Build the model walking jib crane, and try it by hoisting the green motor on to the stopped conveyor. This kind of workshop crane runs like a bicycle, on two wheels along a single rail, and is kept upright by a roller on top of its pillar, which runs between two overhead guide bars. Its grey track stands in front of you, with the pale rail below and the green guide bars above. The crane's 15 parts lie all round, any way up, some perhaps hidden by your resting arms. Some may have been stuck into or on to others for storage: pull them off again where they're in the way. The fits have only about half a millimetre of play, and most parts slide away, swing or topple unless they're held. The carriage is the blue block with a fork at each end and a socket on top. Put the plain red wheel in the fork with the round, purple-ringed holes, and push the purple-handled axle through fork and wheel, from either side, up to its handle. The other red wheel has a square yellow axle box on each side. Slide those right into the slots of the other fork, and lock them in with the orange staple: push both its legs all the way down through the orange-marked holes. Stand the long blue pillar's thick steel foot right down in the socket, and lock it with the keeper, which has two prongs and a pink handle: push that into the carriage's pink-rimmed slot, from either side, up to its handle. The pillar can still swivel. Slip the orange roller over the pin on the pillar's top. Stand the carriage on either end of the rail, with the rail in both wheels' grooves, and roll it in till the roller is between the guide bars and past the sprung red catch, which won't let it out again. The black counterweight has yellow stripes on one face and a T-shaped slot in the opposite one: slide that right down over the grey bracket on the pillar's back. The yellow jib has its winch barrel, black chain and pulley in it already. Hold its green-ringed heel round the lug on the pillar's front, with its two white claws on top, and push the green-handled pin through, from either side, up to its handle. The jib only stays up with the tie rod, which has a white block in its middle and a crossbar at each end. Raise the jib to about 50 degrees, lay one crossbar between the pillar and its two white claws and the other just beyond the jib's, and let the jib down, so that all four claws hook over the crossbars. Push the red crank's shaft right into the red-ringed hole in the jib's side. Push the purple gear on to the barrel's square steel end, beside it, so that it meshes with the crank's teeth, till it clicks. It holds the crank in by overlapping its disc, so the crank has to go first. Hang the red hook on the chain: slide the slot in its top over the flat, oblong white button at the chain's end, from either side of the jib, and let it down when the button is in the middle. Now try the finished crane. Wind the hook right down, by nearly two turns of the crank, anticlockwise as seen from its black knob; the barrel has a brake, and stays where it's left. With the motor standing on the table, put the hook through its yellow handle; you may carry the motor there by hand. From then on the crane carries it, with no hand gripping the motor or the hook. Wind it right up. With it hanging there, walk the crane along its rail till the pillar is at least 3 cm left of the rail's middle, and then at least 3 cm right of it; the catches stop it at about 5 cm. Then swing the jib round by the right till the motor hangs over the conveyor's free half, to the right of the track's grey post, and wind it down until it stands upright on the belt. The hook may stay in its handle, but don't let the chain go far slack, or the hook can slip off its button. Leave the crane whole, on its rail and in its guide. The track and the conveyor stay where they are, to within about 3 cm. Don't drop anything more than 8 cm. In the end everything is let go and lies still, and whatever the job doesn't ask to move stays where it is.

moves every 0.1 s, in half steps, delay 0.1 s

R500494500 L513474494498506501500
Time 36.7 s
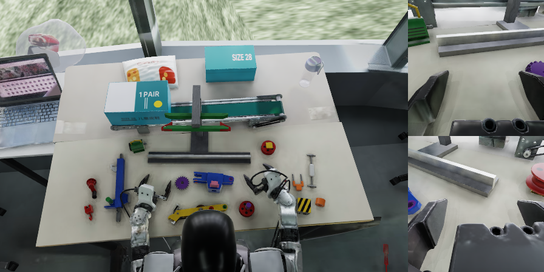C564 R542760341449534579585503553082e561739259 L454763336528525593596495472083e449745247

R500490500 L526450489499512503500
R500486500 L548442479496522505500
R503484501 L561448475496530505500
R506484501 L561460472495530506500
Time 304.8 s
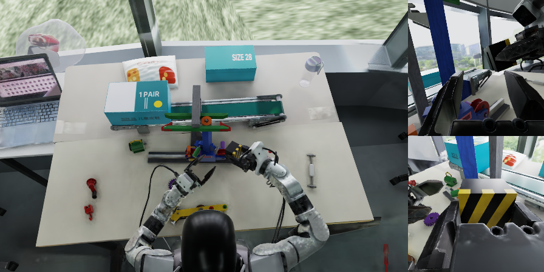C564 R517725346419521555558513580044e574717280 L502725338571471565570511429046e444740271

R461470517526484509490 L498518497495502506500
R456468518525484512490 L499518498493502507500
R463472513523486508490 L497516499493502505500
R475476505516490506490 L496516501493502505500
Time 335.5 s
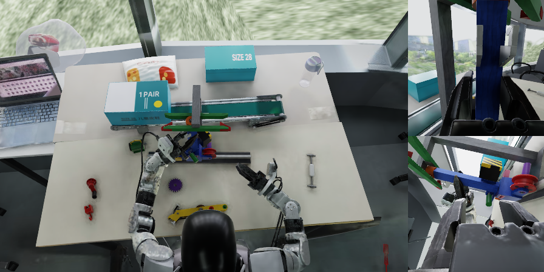C564 R523733335423481561497597526038e565735266 L489712359576474560562500421024e446731287

L503504501
L503504501
L501502502
L503504501
L503504501
hold
L503502501
L503504501
L501504502
L503502501
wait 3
L503502501
hold
hold
L494500502500486500490
L487498502501472497490
L484498501501464497490
L482498503500462500490
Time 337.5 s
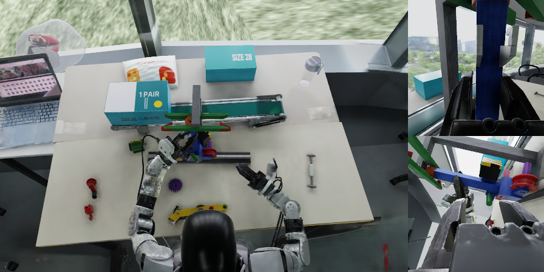C564 R523733335423481561497597526038e565735266 L489712360569473567570499428024e446733285

L485498503501462502490
L485498503501460502490
L485498503500460500490
L482498503500460500490
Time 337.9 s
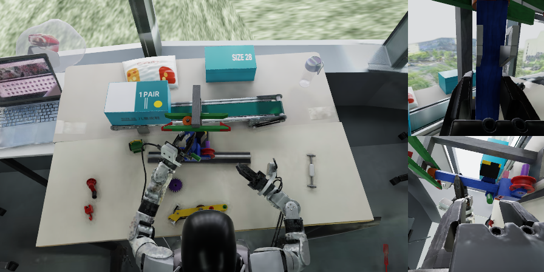C564 R523733335423481561497597526038e565735266 L486712361551473582585499447024e446736281

L482498503500460500490
L482498503501460502490
L481498501501458502490
L480498502501458502490
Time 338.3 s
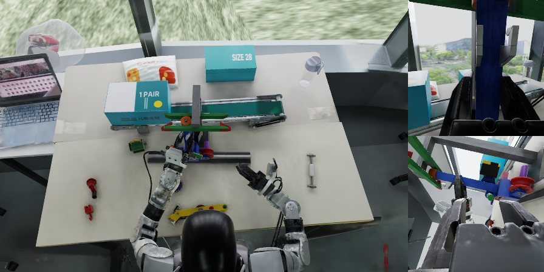C564 R523733335423481561497597526038e565735266 L483712361528473592596499471024e448738280

L480498502500458500490
L478498500500460500490
L481498501501460502490
L481498501501458502490
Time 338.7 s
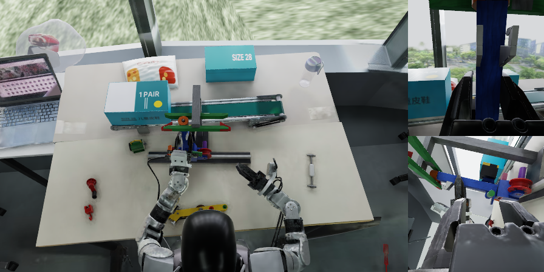C564 R523733335423481561497597526038e565735266 L480712361507473596600498492024e452740280

L483498500499458503490
L481498501499458503490
L486498500501472504490
L494498502502488503490
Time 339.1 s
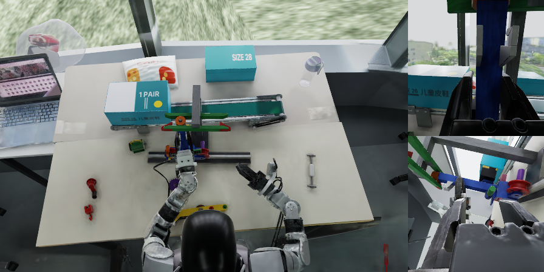C564 R523733335423481561497597526038e565735266 L477712361484474595599498517024e457740282

hold
hold
hold
hold
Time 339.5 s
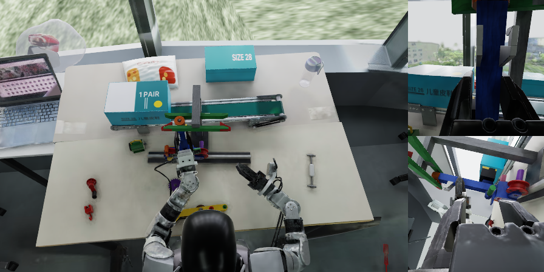C564 R523733335423481561497597526038e565736266 L476712361480473594598499520024e458740282

L503498501
hold
R479506508 L503498498
R460512516500496500500 L504500492
R438520526499492498500 L504500492
R430526529498490497500e446520545 L504500495
R433526527499492498500e445518540 L505500497
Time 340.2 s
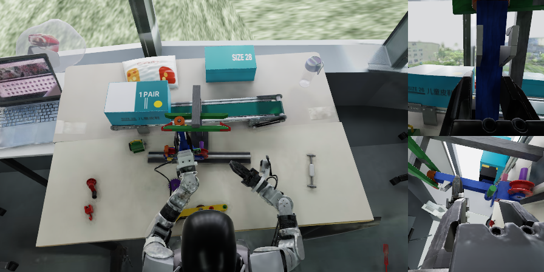C564 R514734339421480558495596526038e560737271 L476712361480473594598499520024e458740282

R438528526499492496500 L505500497
R446524528499494496500 L505500497
R442522521499492496500 L505500497
R450520515498492497500 L505500497
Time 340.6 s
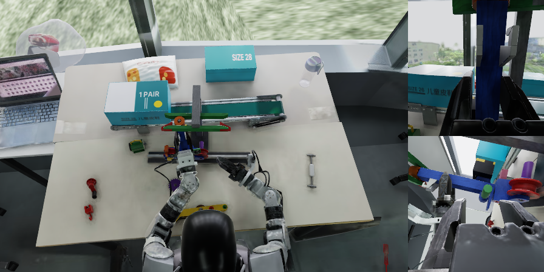C564 R505737344419481556495596526038e553739277 L476712361480473594598499520024e458740282

R459512514501494497500 L505500497
R465504512 L505500497
R468500510 L505500497
R473498507 L505500497
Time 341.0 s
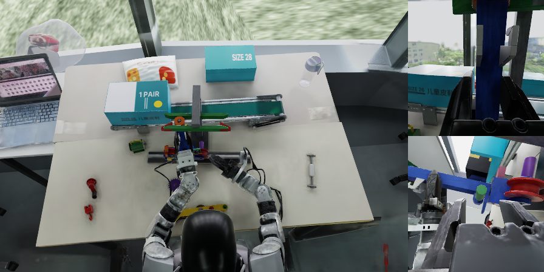C564 R499739347418482554495597525038e549738281 L476712361480473594598499520024e458740282

R475498505 L505500497
R475498505 L505500497
R473496507 L505500497
R475496505 L505500497
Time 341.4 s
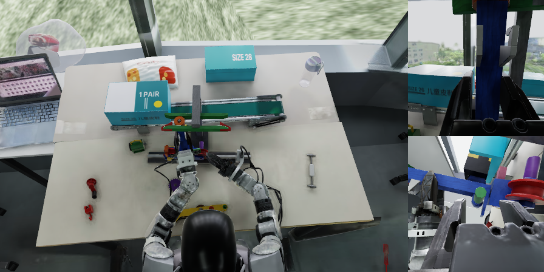C564 R496739348418482554495597525038e547738283 L476712361480473594598499520024e458740282

R480496502 L505500497
R486496500 L505500497
R489496498 L505500497
R488494496 L505500497
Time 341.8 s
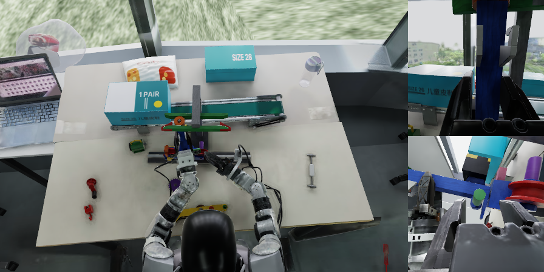C564 R495740349418482555495597524038e546737284 L476712361480473594598499520024e458740282

R488494496 L505500497
R488494496 L505500497
R488494496 L505500497
R488494496 L505500497
R488494496 L505500497
R491494497 L505500497
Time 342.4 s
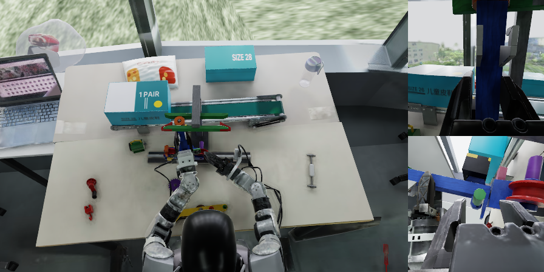C564 R495739349418482554495597525038e546737284 L476712361480473594598499520024e458740282

R494496499 L505500497
R496498501 L505500497
L505500497
L505500497
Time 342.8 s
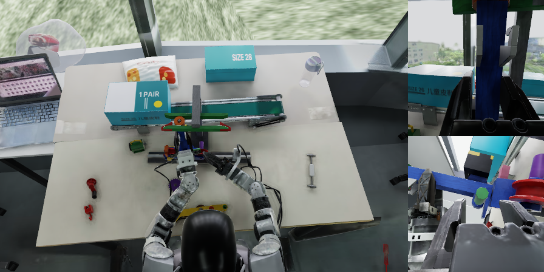C564 R494739349417482553495597525038e546737284 L476712361480473594598499520024e458740282

L505500497
L505500497
R488496504501498502500 L504500499
R479494508 L504500499
R475496510 L504500499
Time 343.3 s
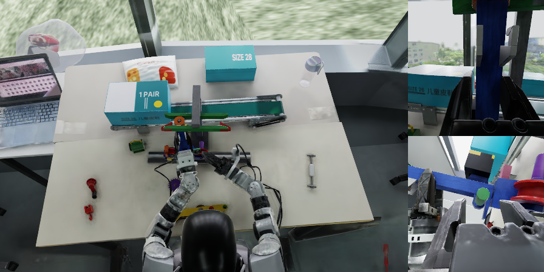C564 R492738349417481552494596526038e545737285 L476712361480473594598499520024e458740282

R478498510 L504500499
R484500509 L504500499
R486500507 L504500499
R488500508
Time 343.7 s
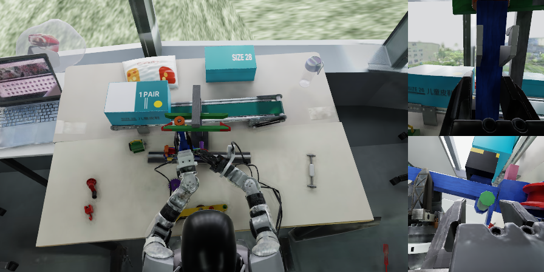C564 R488737351417481552494596526038e542735287 L476712361480473594598499520024e458740282

R487498509
R487500509
R489500505
R491500504
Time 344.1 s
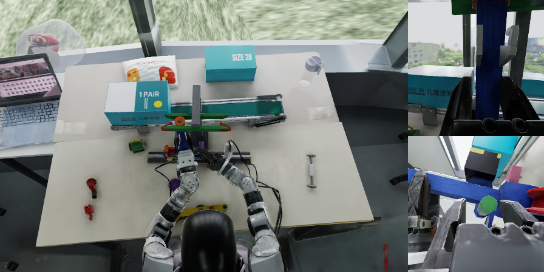C564 R486737352417481552494596526038e541735289 L476712361480473594598499520024e458740282

R495500503500498500461
R497500502500498500461
R500502500500498500477
R499500498500500500484
